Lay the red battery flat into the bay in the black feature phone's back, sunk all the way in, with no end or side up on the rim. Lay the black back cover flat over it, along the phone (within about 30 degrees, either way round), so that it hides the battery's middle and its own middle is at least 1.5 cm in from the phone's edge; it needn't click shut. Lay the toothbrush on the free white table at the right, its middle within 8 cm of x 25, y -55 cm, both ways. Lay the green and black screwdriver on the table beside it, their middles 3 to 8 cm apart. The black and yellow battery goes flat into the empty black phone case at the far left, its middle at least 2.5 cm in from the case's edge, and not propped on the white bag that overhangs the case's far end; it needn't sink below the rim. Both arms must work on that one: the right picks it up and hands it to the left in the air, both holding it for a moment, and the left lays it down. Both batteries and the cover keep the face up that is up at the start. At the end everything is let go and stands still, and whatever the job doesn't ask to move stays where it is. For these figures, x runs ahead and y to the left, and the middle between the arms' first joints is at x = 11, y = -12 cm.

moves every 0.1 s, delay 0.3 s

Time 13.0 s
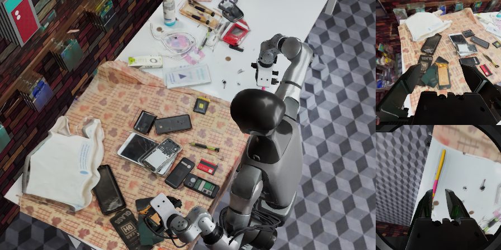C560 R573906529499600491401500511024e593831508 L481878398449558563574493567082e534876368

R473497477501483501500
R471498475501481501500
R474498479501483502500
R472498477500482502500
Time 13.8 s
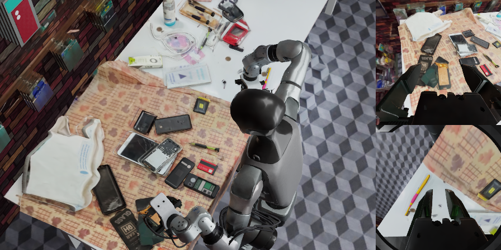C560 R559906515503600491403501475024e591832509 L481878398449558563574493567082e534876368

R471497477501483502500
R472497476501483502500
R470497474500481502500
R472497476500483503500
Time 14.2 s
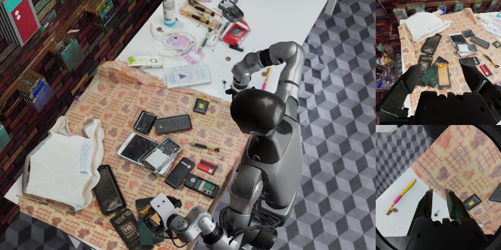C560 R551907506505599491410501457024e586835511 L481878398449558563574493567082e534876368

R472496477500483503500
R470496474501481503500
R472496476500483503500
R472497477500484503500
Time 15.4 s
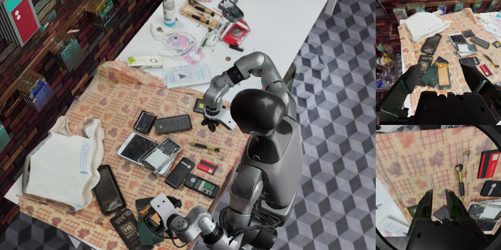C560 R529908482510599494448500414024e560847508 L481878398449558563574493567082e534876368

R480497483500488503500
R484499486500491503500
R486501488499493503500
R487501489499494503500
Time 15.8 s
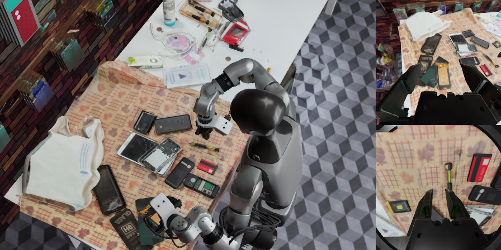C560 R524910477511599496461501408024e552849504 L481878398449558563574493567082e534876368

R488500490499494503500
R489499490499494503500
R489499490499494503500
R488498490499495503500
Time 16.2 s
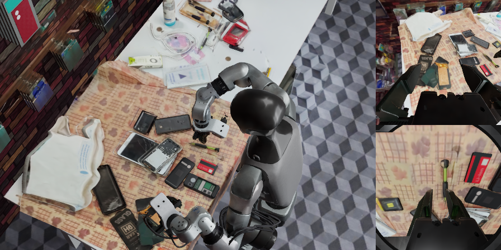C560 R521912475512599497465501406024e549850501 L481878398449558563574493567082e534876368

R488498491499495503500
R490496492499496504500
R492495493499497504500
R493494493499497503500
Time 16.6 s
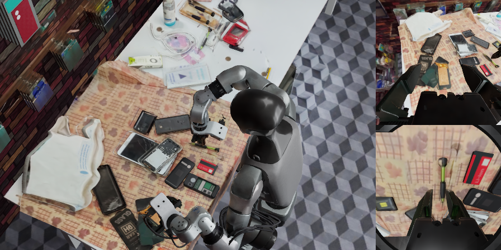C560 R520914474512599497469501405024e547851499 L481878398449558563574493567082e534876368

R493494492499497503500
R493494492499497503500
R493493493499498503500
R494494494499498503500
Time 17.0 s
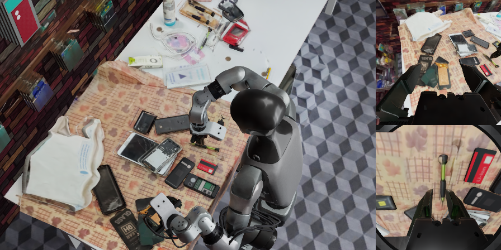C560 R520914474512599498469502405024e547851499 L481878398449558563574493567082e534876368

R495496495
R497498497
hold
hold
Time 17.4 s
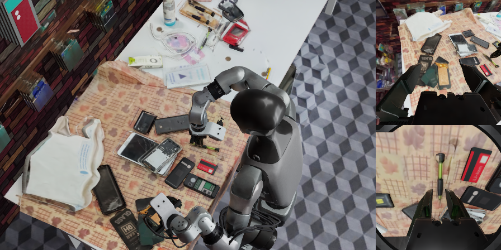C560 R518913472510599497471500404024e546851498 L481878398449558563574493567082e534876368

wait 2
R501502500
R502505500499498500500
R502506499
R504507499
R504508500500499499500
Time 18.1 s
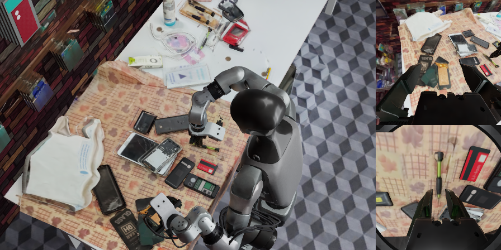C560 R518913472508600498471500404024e546851498 L481878398449558563574493567082e534876368

R504508501
R503509501
R504509501500499498500
R504509501
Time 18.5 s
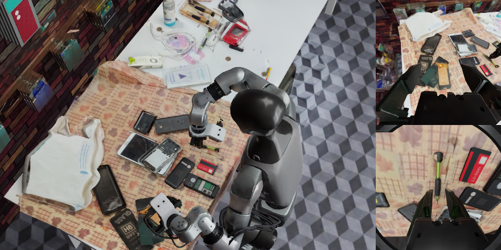C560 R518915471508600497474499403024e546852498 L481878398449558563574493567082e534876368

R504509502
R504510502
R504509501
R504506501500500499482
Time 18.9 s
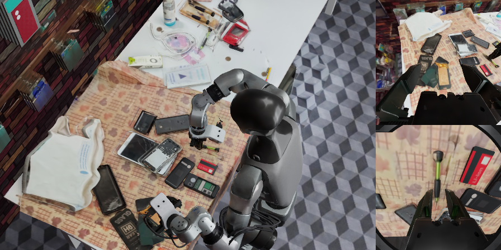C560 R518917471508600497474499403024e546853497 L481878398449558563574493567082e534876368

R504504501500500499482
R504503501500500498491
R504503501500500498494
R504503501500500498494
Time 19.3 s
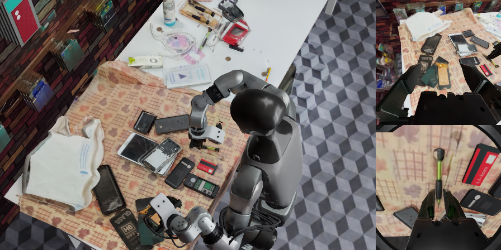C560 R518918472508600497474499403013e546854497 L481878398449558563574493567082e534876368

R500500500500500500494
hold
hold
hold
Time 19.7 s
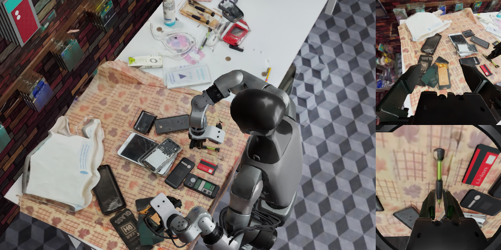C560 R518918472508600497474499403013e546853497 L481878398449558563574493567082e534876368

R500488501
R500476500
R507467507500506500490
R512466513499512501490
R518474522498518501490
R520482522498519501490
R522490525498520501490
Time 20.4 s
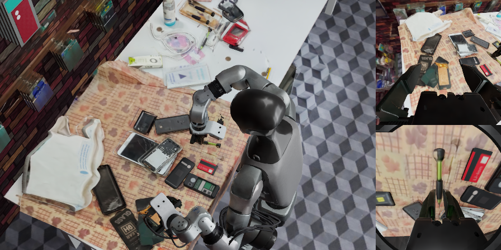C560 R520910476509600498467501406013e550849501 L481878398449558563574493567082e534876368

R522492525499520501490
R521494526499521501490
R520494525499521501490
R520496527499521501490
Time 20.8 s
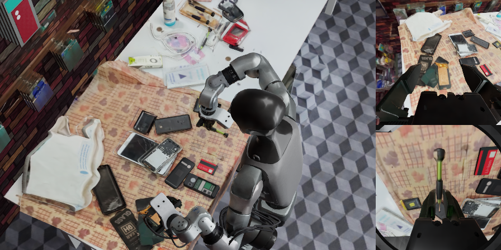C560 R529906487508600496444501417013e562844509 L481878398449558563574493567082e534876368

R520496528499521502490
R521497528499521502490
R521497529499521502490
R521498528499521501490
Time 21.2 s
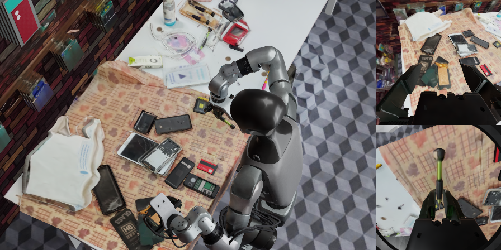C560 R537905497507600494424501434013e573841512 L481878398449558563574493567082e534876368

R521498530499521501490
R522499531499522501490
R524500532500522500490
R524501532500523500490
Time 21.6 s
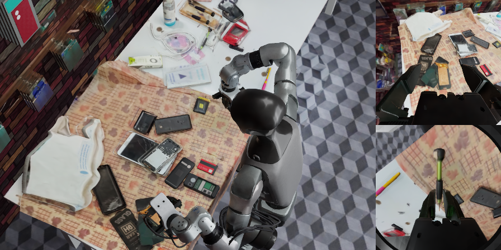C560 R544904507504600492411500455013e582837511 L481878398449558563574493567082e534876368

R525502532500523500490
R525502533500523500490
R526503534500523500490
R526505534500523500490
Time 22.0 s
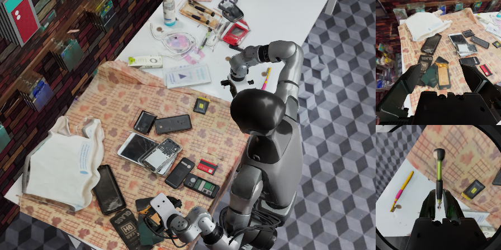C560 R552904518501600491402500480013e587834511 L481878398449558563574493567082e534876368

R527506535500523500490
R525509533500522500490
R522511528500519500490
R519511524501516500490
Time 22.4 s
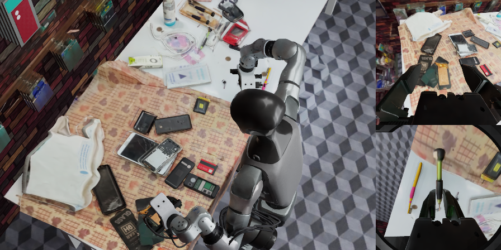C560 R560906529499600491400500506013e588835510 L481878398449558563574493567082e534876368

R515506517501511500490
R511508512501507499490
R509510508501504499490
R508512506501503499490
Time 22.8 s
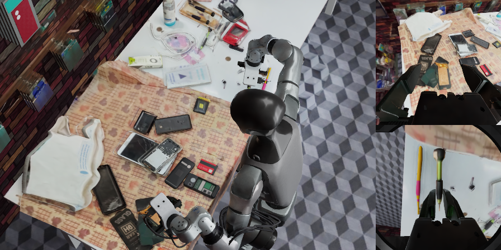C560 R565911536497600491403499524013e587840511 L481878398449558563574493567082e534876368

R509509507501503499490
R509507506501503498490
R509506505501503498490
R509506505501503498490
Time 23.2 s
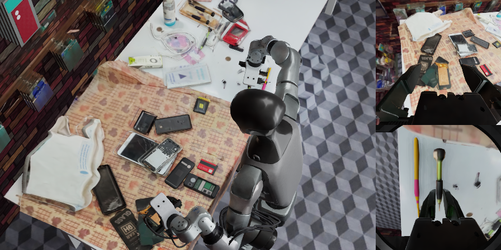C560 R565914537496599490404498527013e585843512 L481878398449558563574493567082e534876368

R508507505501503499490
R508506505
R508502505
R508500504
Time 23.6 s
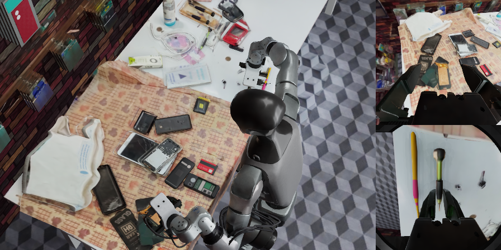C560 R565917538496599490404499528013e584845512 L481878398449558563574493567082e534876368

R508499503501501498516
R507500503501501498516
R507500503501501498512
R507500503
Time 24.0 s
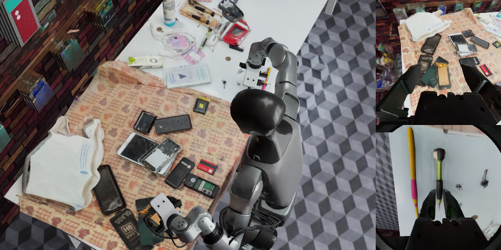C560 R566918538495599491404498529015e584847512 L481878398449558563574493567082e534876368

R505500502
R503499501
hold
hold
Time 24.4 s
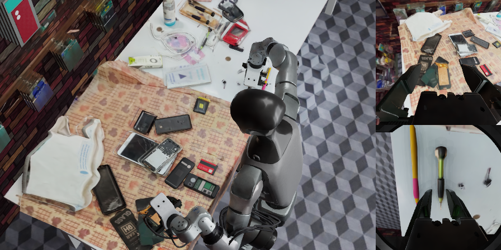C560 R567918539497600491404499529027e584847512 L481878398449558563574493567082e534876368

hold
hold
hold
R499488500
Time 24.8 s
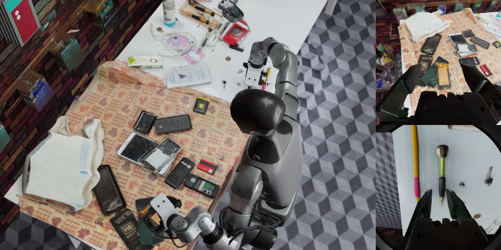C560 R567918539497600492404500530027e585845512 L481878398449558563574493567082e534876368

R499476500
R502462498500500500521
R503457495499500501521
R507460493499500502530
R508466491498499502519
R503481492498499502510
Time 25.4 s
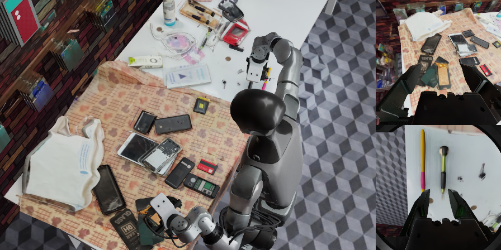C560 R570906540499600494405501531047e588838511 L481878398449558563574493567082e534876368

R497491495498499502500
R494499497
R495498499
R495498500
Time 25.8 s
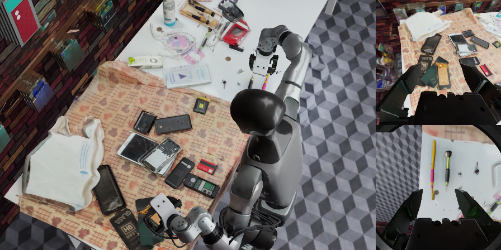C560 R573898538498600492405501531065e592832508 L481878398449558563574493567082e534876368

R495498500
R496499500
R498499500
hold
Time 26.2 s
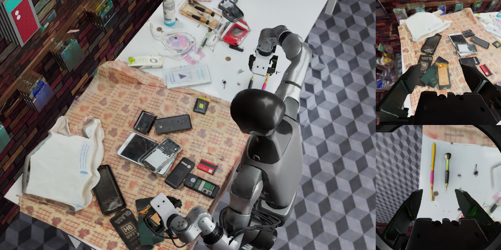C560 R573898538498600492405500530065e592832508 L481878398449558563574493567082e534876368

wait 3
L500500501e500500500
L499501504500502500500e498501501
L499502510500505500500e496501503
L498504516499509501500e494502505
L498506521499511501500e493503507
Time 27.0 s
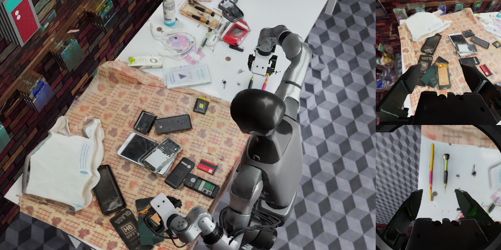C560 R572898538497600491405500530065e592832509 L481878398449558563574493567082e533877369

L498507526498514502500e491504508
L499507532498517502500e489503510
L500508536497519503500e487503511
L501508541497521503500e486503513
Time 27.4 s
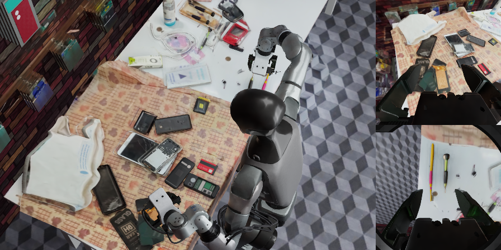C560 R572898538497600491405500530065e592832509 L480879405456558569582495557082e531877371

L503509545497524505500e485503515
L506508548496526506500e483502517
L510508550496528507500e483501518
L514507552495529509500e482500519
